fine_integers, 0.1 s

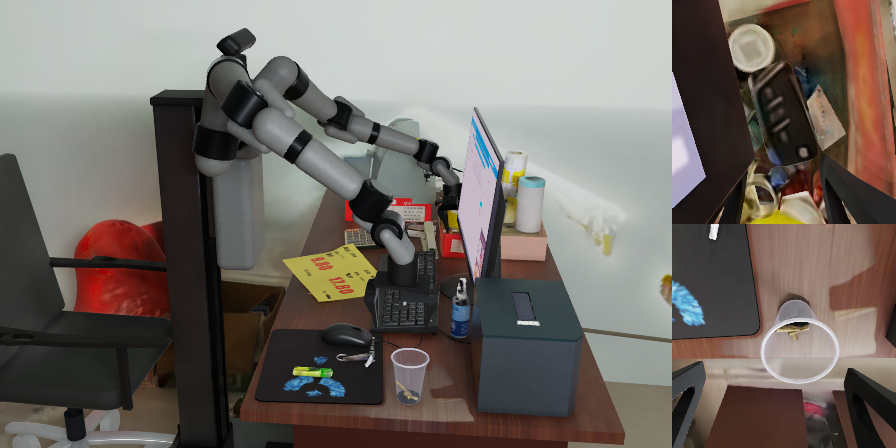R 384 -453 150, 0 0 -100, 100 -8 0, 89. L 536 343 45, 12 -22 -97, -98 15 -16, 45. Camera 381 -1758 823, -9 94 -34, 100 9 0
38417,-45322,14981,-23026,-21357,-37,8869,53575,34251,4480,19790,-23511,3814,4545

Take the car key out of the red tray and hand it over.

38437,-45320,14992,-23026,-21368,-42,8958,53499,33853,3322,19683,-23561,3962,4628
